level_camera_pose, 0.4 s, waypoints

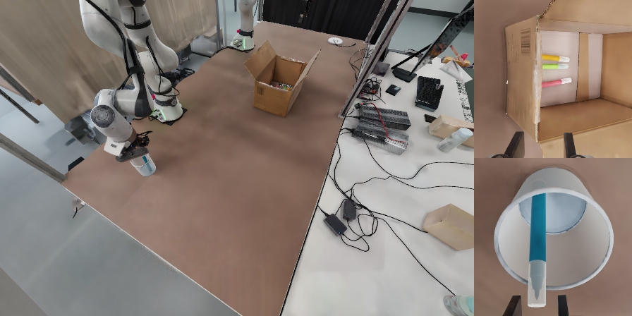R -488 726 574, -18 92 34, -90 -1 -44, 33. L 390 464 1357, -25 85 -47, -40 -53 -75, 34. Camera 849, -1 82 58, 100 1 0
R378682393482592534410499456033 L597616589475585453460447425034

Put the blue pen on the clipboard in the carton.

R379684392484593534410500457033 L598616589475585453460447425035
